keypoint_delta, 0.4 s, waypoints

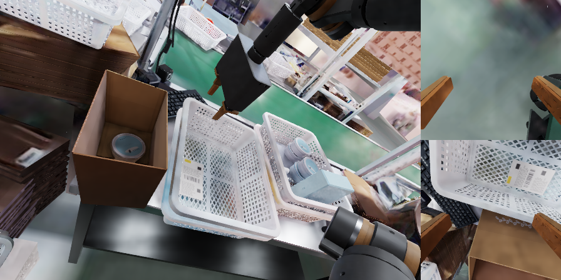R 144 239 430, -5 98 18, 27 18 -94, 72. L -292 910 -335, -13 98 16, 75 -1 66, 72. Base. Head -49 54. Camera 509, 33 60 73, 88 -48 0

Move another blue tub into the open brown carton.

R628504554510506494500499491 L500500500 B500500500 E501500
